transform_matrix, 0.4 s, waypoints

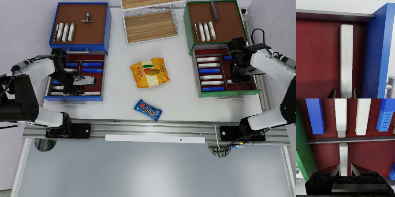R 253 -387 91, 9 -29 -95, 100 6 8, 23. L 195 360 54, -5 -30 -95, -100 -4 7, 22. Camera -162 28 898, 35 1 -94, 1 -100 0
right matrix: -0.039 0.995 0.091 0.253 0.956 0.064 -0.287 -0.387 -0.291 0.076 -0.954 0.091; gripper: 0.023
left matrix: 0.057 -0.997 -0.055 0.195 -0.953 -0.038 -0.301 0.360 0.298 0.069 -0.952 0.054; gripper: 0.022

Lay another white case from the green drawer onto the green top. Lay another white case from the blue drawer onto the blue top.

right matrix: -0.049 0.995 0.085 0.253 0.955 0.071 -0.289 -0.387 -0.294 0.067 -0.953 0.091; gripper: 0.022
left matrix: 0.062 -0.996 -0.066 0.193 -0.951 -0.039 -0.306 0.359 0.302 0.082 -0.950 0.054
